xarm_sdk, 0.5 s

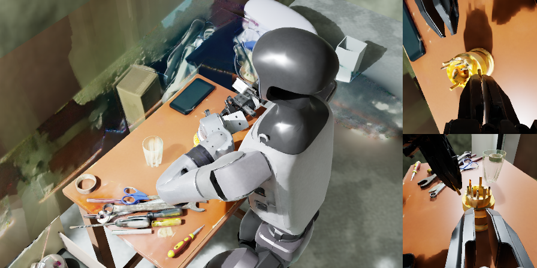R 236 -132 71, 24 95 -21, 97 -25 -2, 12. L 220 -64 73, 32 -39 -86, -79 39 -47, 2. Camera -278 606 1049, 41 -52 -75, -79 -61 -1
right.set_servo_cartesian([235.8, -131.7, 71.3, -175.5, -77.9, 70.9])
right.set_gripper_position(121)
left.set_servo_cartesian([220.2, -63.7, 72.9, -151.6, -10.7, -121.8])
left.set_gripper_position(26)

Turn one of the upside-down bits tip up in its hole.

right.set_servo_cartesian([235.6, -132.0, 71.2, -175.2, -77.8, 70.6])
right.set_gripper_position(115)
left.set_servo_cartesian([222.3, -64.7, 76.2, -151.0, -10.7, -121.9])
left.set_gripper_position(0)
